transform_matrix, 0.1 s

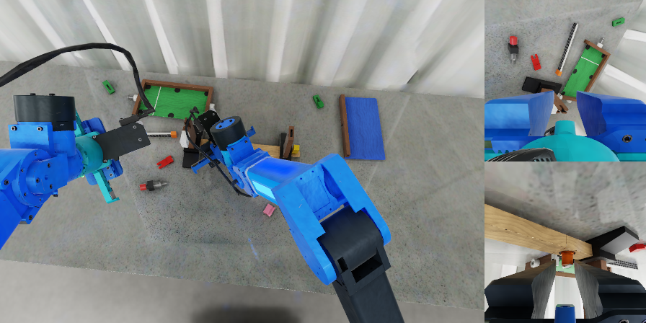R 480 84 42, 57 44 -70, -60 80 1, 22. L 370 250 234, 54 0 -84, 78 38 50, 26. Camera 138 -2 750, 38 2 -92, 4 -100 0
right matrix: -0.557 -0.603 0.571 0.480 -0.416 0.798 0.436 0.084 -0.719 0.006 -0.695 0.042; gripper: 0.022
left matrix: -0.317 0.780 0.540 0.370 0.927 0.376 0.001 0.250 -0.202 0.501 -0.842 0.234; gripper: 0.026

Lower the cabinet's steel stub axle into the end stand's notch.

right matrix: -0.557 -0.611 0.563 0.479 -0.423 0.792 0.441 0.085 -0.715 0.008 -0.699 0.040
left matrix: -0.317 0.780 0.539 0.370 0.927 0.376 0.002 0.250 -0.201 0.500 -0.843 0.234
